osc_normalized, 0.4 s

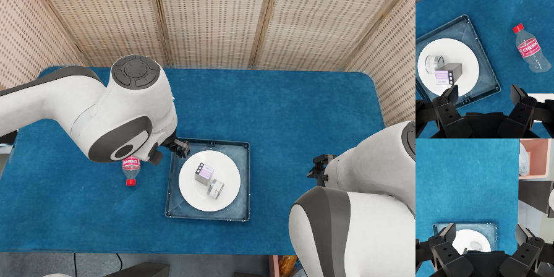R 331 -242 301, 1 0 -100, -100 -2 -1, 85. L 434 117 240, 0 1 -100, 38 93 1, 75. Camera 216 -14 875, 37 4 -93, 10 -99 0

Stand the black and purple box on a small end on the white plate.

[0.000, 0.000, 0.000, 0.000, 0.000, 0.000, -1.00, 0.000, 0.003, 0.000, -0.004, -0.002, 0.005, -0.77]
